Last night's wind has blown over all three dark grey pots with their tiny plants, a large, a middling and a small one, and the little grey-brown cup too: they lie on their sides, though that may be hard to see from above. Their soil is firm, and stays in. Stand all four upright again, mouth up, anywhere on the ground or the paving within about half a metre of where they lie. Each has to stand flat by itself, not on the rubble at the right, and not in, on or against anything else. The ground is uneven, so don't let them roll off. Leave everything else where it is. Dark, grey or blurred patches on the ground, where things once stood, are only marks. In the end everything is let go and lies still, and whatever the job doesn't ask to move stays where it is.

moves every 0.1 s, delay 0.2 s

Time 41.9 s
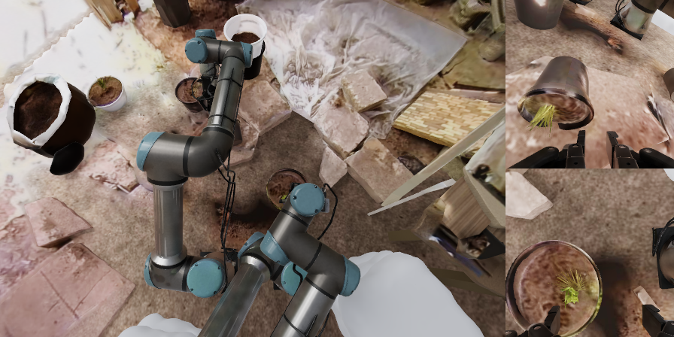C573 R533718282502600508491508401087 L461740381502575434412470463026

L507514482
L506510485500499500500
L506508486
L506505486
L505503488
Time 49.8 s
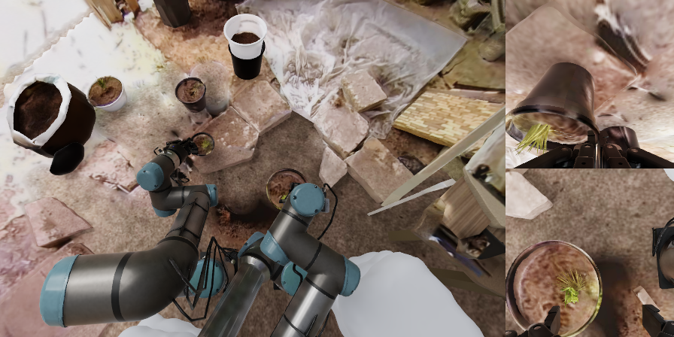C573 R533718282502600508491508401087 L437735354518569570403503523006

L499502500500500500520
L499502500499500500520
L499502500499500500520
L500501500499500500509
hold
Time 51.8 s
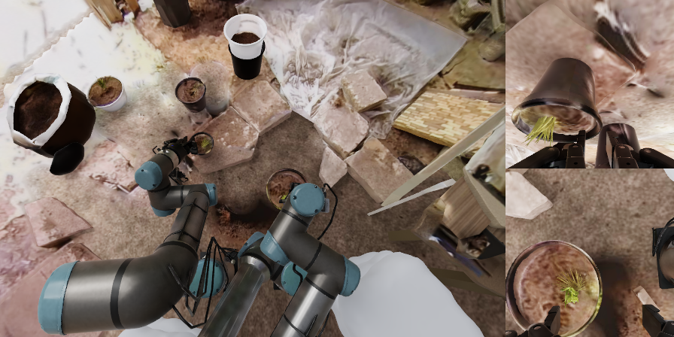C573 R533718282502600508491508401087 L437732354519569570403503523026

L496477498496501499500
L496477498496501499500
L495478496491501498500
L493478495486502497500
L492479494483503496500
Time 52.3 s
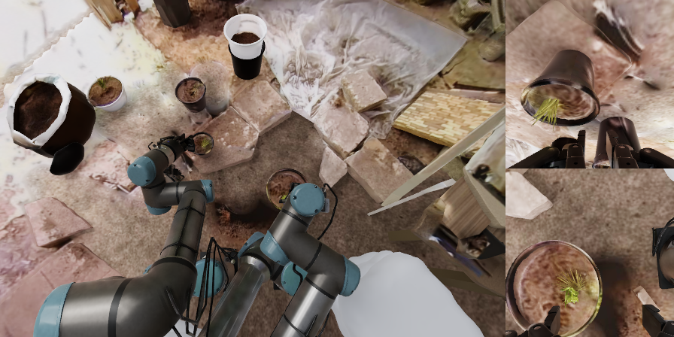C573 R533718282502600508491508401087 L436725354520571567403505524026

L490481492479503495500
L488482490477504494500
L488484490479503494500
L486486489478504494500
L484488487476504493500
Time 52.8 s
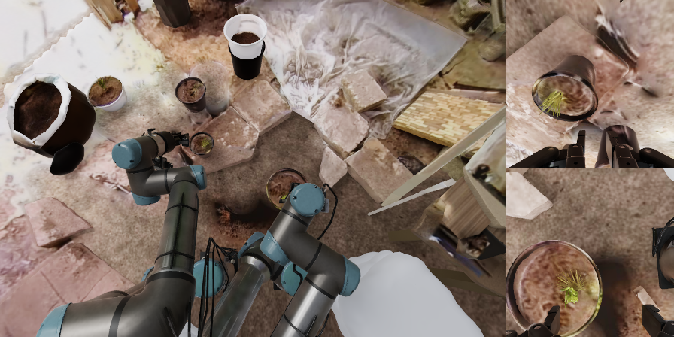C573 R533718282502600508491508401087 L434719353525581553404513525026

L486492489480503495500
L485495488478504494500
L484497487477504494500
L486499489480503494500
L484501487478504494500
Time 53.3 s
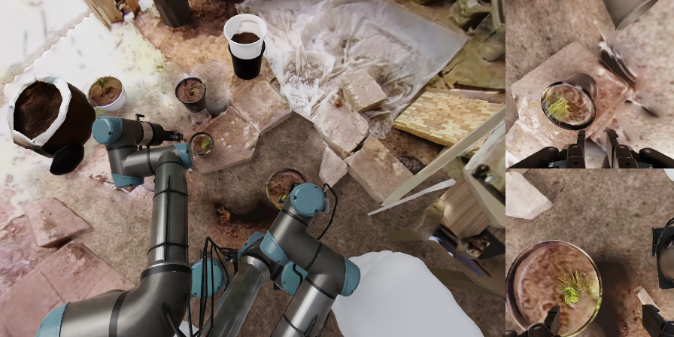C573 R533718282502600508491508401087 L430716350531589532406524524026

L483502487476504493500
L485503488479503494500
L484505488477504494500
L484506487475504493500
L487506489480503495500
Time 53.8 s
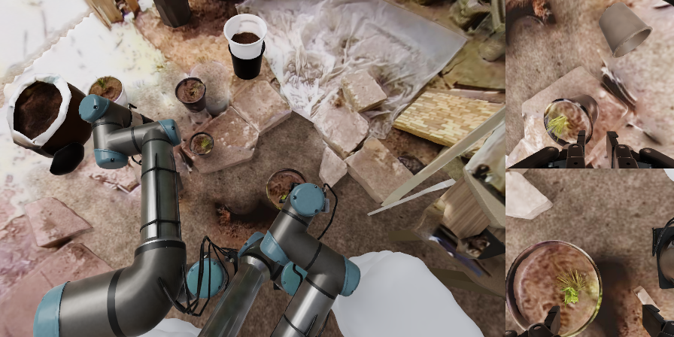C573 R533718282502600508491508401087 L425716346537592510409535521026

L487508489478504494500
L486510488477504494500
L489508490481503495500
L488510490479503494500
L488512489477504494500
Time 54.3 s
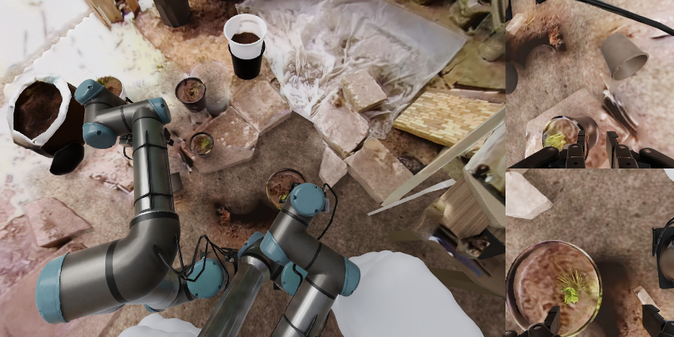C573 R533718282502600508491508401087 L422718343542590487412544516026

L489511491480503495500
L489513490478504494500
L489514490478504494500
L491513491480503495500
L491514491480503495500
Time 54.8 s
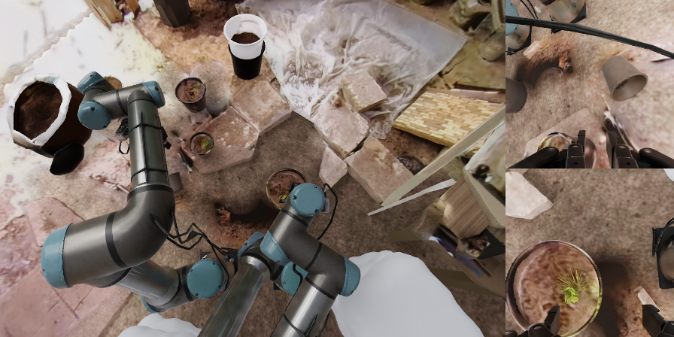C573 R533718282502600508491508401087 L418721340546582467415551508026

L492514492481503495500
L493515492481503495500
L494513494484503495500
L495513494485502496500
L496512495486502496500
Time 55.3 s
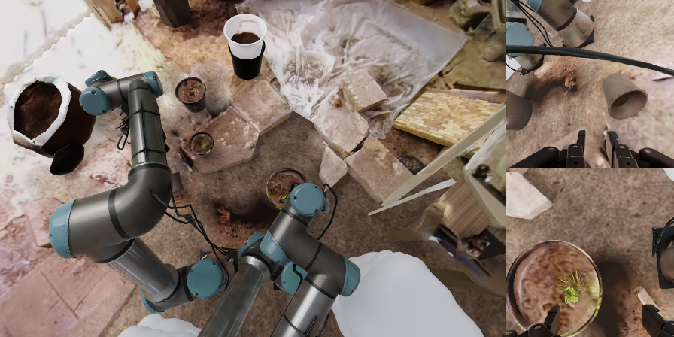C573 R533718282502600508491508401087 L416725338548571449417556500026

L496512495487502496500
L496511496488502497500
L497510496489502497500
L497509496490502497500
L498507497492501498500
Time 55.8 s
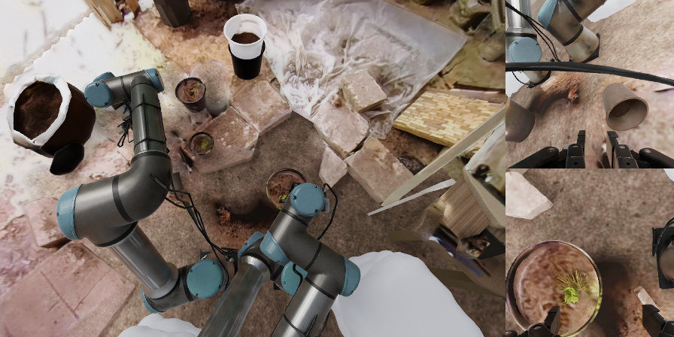C573 R533718282502600508491508401087 L415728337549561439419559494026

L499507498493501498500
L499507498494501498500
L500507498495501498500
L500507498496501498500
L500506499496501499500
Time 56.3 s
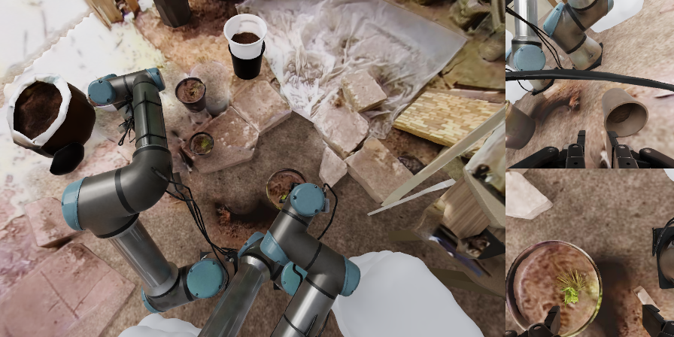C573 R533718282502600508491508401087 L414731336550555433420560490026

L500506499496501499500
L500505499496500499500
L500505499496500499500
L500505499497500499500
L499505499497500499500
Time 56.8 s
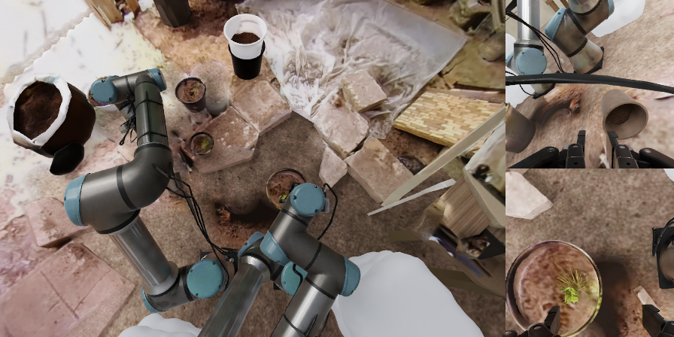C573 R533718282502600508491508401087 L414732336550552431421560489026

L499505499497500499500
L499505499
L500505499
L500505498498501499500
L500505498
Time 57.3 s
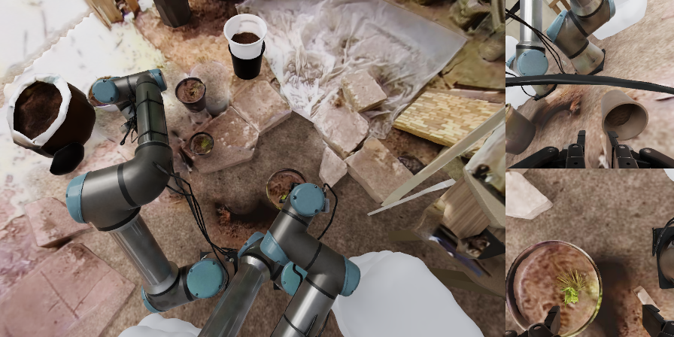C573 R533718282502600508491508401087 L414733336550550429421561487026

L500504498
L500503499
L500503499
L500502499
hold
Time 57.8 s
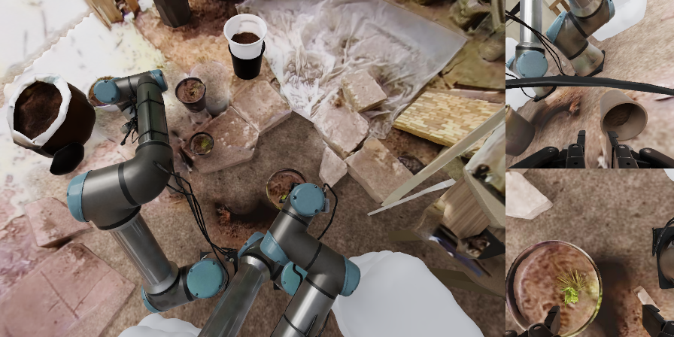C573 R533718282502600508491508401087 L414734335550549428422561487026

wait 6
L502504497
L504508493
L507512490
L508514488
L510515488
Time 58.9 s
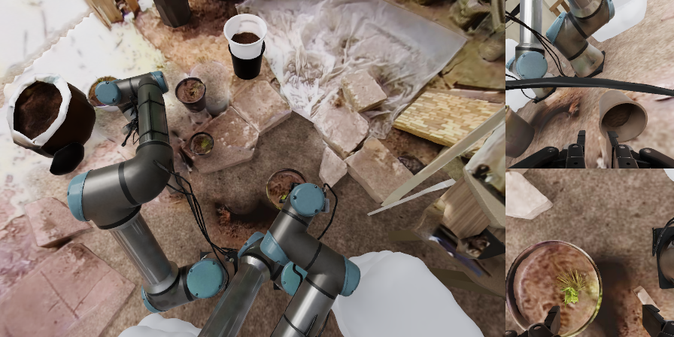C573 R533718282502600508491508401087 L415736334550548428422561486026

L510516487
L510516487501501501500
L510516486
L508513489
L508511488
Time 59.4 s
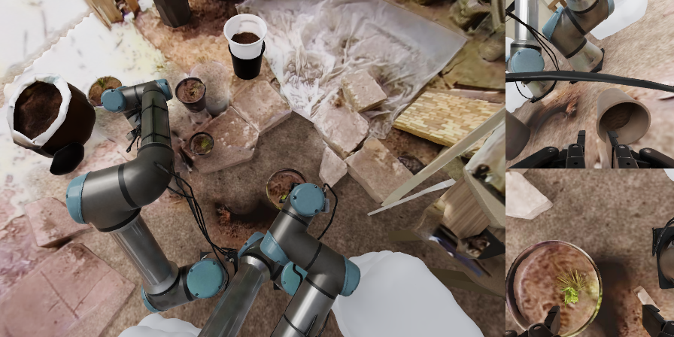C573 R533718282502600508491508401087 L417741330550548428422561487026

L508510486
L508510484
L508508485
L508507485
L507506485
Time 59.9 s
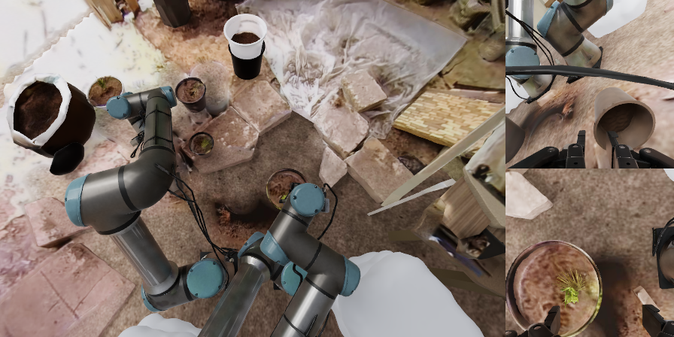C573 R533718282502600508491508401087 L420745326549548427421561487026

L506504487
L505503488
L504502491
L504501492
L503501495
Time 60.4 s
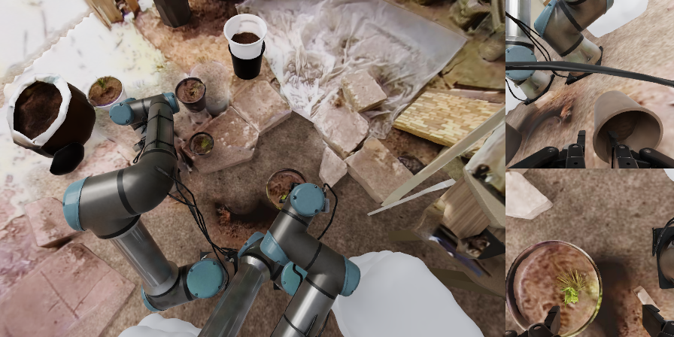C573 R533718282502600508491508401087 L422747321549548427421561487026

L502500496
L501500498
hold
L501499500500501500474
L501499501500501500474
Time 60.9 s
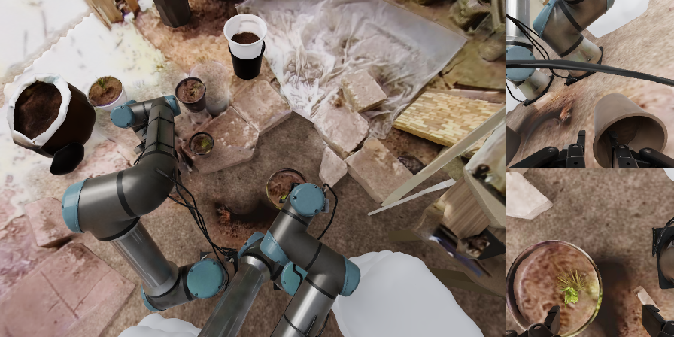C573 R533718282502600508491508401087 L422747319549548427421561487026

L500499501500501500474
hold
L500499501501500500488
L500500501501500500492
L500500500500500500492
